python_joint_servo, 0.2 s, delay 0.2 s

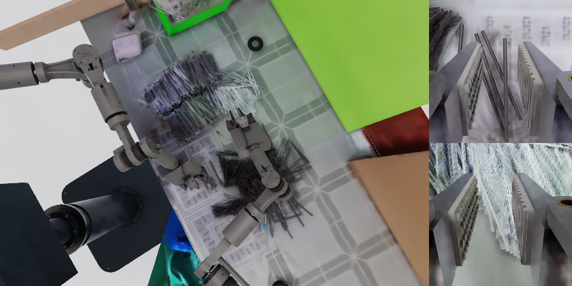R joints -39 96 95 -48 51 72 -66, 630 20 84, 17 68 -71, 97 -25 -1, 20. L joints 11 98 -25 -78 -62 70 -3, 403 -111 91, 12 -42 -90, -99 1 -14, 21. Camera 466 -110 1049, 5 9 -99, 84 -54 -1
right.servo_j([-0.686, 1.668, 1.662, -0.838, 0.891, 1.264, -1.143])
right.gripper.move(0.020)
left.servo_j([0.192, 1.713, -0.440, -1.367, -1.082, 1.219, -0.047])
left.gripper.move(0.021)

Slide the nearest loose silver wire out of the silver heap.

right.servo_j([-0.674, 1.687, 1.662, -0.782, 0.889, 1.229, -1.179])
right.gripper.move(0.025)
left.servo_j([0.190, 1.717, -0.387, -1.341, -1.089, 1.169, -0.058])
left.gripper.move(0.025)
